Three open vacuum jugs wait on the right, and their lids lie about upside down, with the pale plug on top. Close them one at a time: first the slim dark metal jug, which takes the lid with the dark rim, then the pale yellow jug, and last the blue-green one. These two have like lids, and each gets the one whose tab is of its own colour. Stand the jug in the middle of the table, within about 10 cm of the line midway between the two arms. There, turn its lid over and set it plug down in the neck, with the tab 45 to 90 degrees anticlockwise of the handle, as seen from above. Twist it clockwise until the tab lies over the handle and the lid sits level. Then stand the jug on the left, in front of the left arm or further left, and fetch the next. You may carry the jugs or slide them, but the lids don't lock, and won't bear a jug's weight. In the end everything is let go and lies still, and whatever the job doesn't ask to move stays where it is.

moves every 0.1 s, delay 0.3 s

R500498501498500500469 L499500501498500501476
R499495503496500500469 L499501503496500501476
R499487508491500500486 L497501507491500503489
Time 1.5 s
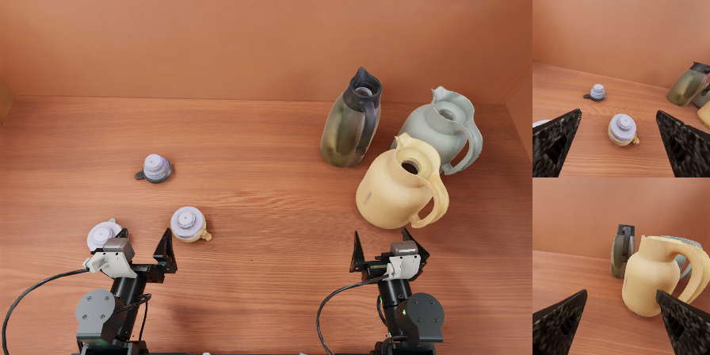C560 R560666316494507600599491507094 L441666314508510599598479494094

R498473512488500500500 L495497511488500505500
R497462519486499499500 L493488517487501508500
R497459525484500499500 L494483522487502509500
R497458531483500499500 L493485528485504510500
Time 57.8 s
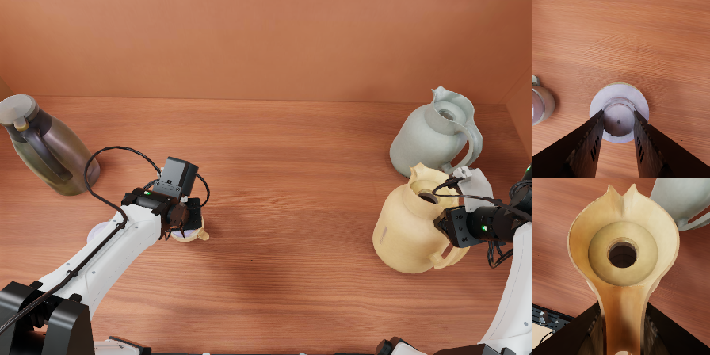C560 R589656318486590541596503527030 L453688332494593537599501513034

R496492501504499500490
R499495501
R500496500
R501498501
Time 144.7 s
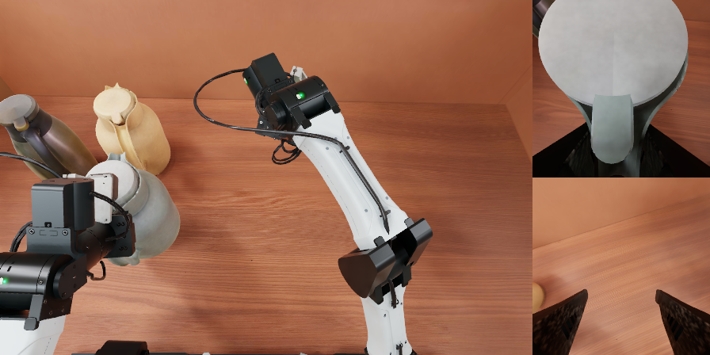C560 R518646363521582553594499465093 L429645307488581558598503517034

L487535502494498492490
L500539506495502491490
L507542505495504490490
L510541504495505489490
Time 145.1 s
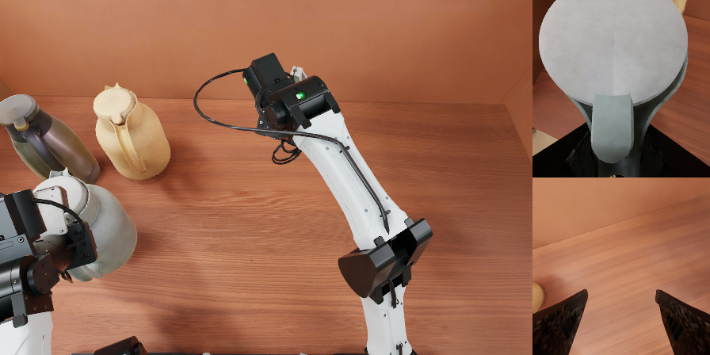C560 R518646363521582553594499465093 L414649303474581552593507536034

L511537502495505490490
L511532502496504491490
L511529502497504492490
L512529501497504492490
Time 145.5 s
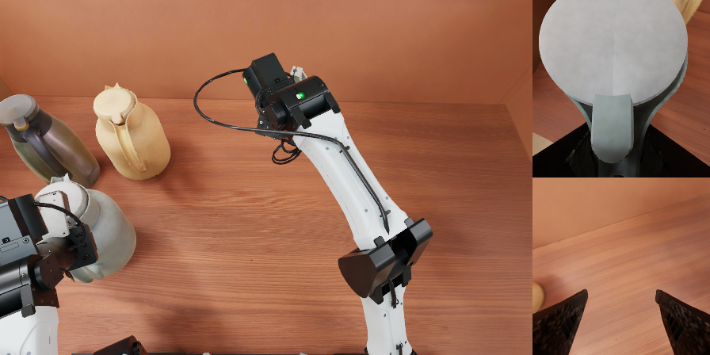C560 R518646363521582553594499465093 L413656304476583550593506535034

L512530500497504492490
L512530499497504492490
L513529499497504492490
L513527499497504492490
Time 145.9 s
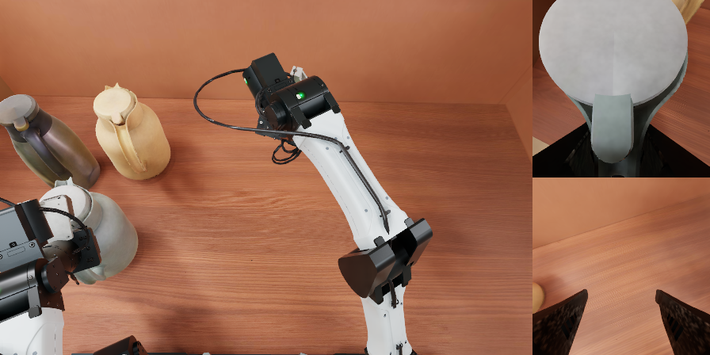C560 R518646363521582553594499465093 L413659303476582551593506535034

L512525500497504492490
L511523501496504492490
L511521502496504491490
L511521502496504491490
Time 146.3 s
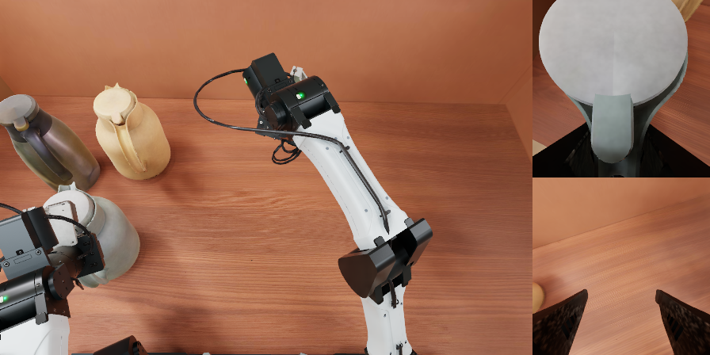C560 R518646363521582553594499465093 L413661302475582552593506535034

L511521502496504492490
L511521502496504492490
L510518502496504492490
L510517501496503492490
L509517499496503493490
